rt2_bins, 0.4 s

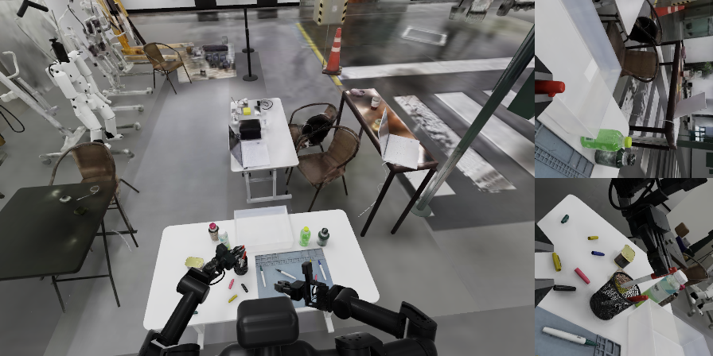R 360 -59 196, 40 82 -40, 58 -57 -58, 25. L 545 117 203, 68 -67 -31, -71 -71 -2, 12. Camera -85 -9 1349, 70 -2 -71, -4 -100 -2

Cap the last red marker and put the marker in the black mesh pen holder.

0 128 128 128 128 127 128 192 128 129 85 128 128 128 255
